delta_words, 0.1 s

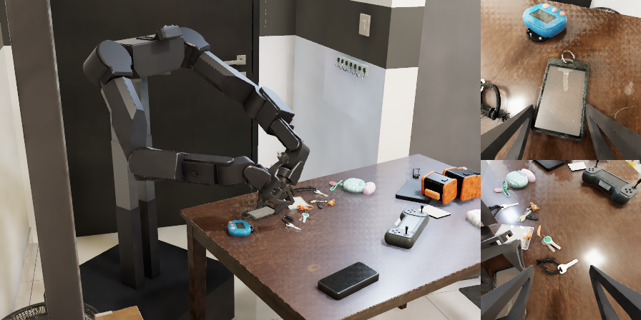R 137 699 1588, 72 64 27, 36 -1 -93, 74. L 91 789 1701, -48 70 -53, -74 0 67, 70. Camera 802, 0 34 94, 100 0 0

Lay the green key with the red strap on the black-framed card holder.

R right 0 tipaway 0 open 1 L left 2 up 5 away 4 tipaway 0 close 14
